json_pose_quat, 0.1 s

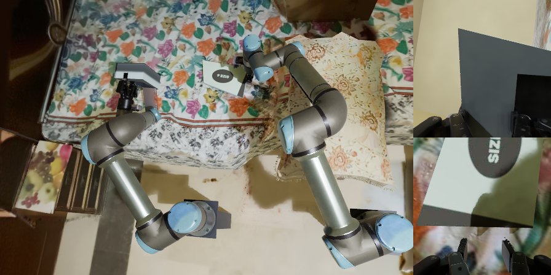R 730 148 46, 2 12 -99, 99 -14 0, 48. L 649 718 280, 96 -14 25, 24 -9 -97, 53. Camera -6 -6 1372, 28 26 -92, 7 -97 -25
{"right": {"position": [0.730, 0.148, 0.046], "rotation": [0.039, -0.753, -0.655, -0.045], "gripper": 0.048}, "left": {"position": [0.649, 0.718, 0.280], "rotation": [0.501, -0.412, 0.451, -0.613], "gripper": 0.053}}

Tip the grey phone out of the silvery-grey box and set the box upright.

{"left": {"position": [0.677, 0.713, 0.299], "gripper": 0.012}}
